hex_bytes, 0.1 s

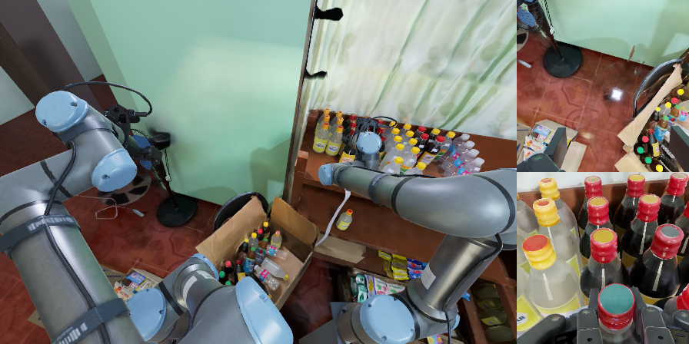R 483 647 815, 28 58 77, 94 0 -34, 29. L -347 492 489, 1 88 48, 100 -1 1, 88. Camera 1237, 2 74 68, 100 -3 0

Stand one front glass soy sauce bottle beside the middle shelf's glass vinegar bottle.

8327FF7DF800800800FF0800800800800800800000
